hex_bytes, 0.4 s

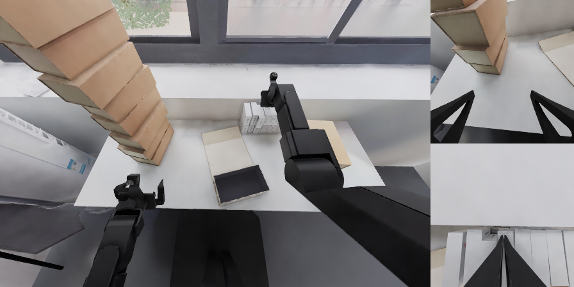R 251 484 517, 0 83 55, 100 0 1, 2. L -251 502 126, -10 56 82, 99 16 2, 99. Base. Camera 650, 0 86 50, 100 0 0

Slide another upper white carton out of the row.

75880073D80A8317F4D3A80080080080080080002C800800800
